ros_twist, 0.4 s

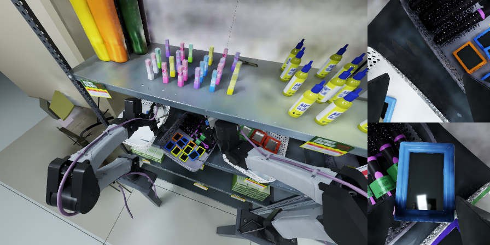R 310 -12 140, 82 39 -42, 55 -75 38, 73. L 272 262 129, 71 -55 -43, -69 -65 -32, 87. Camera -120 1 700, 58 22 -79, 35 -94 0

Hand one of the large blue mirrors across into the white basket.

right_twist: {linear: {x: 0.044, y: -0.102, z: -0.001}, angular: {x: 0.19, y: 0.04, z: -0.64}}
right_gripper: {position: 0.032}
left_twist: {linear: {x: 0.038, y: 0.078, z: -0.002}, angular: {x: -0.16, y: 0.03, z: 0.66}}
left_gripper: {position: 0.087}
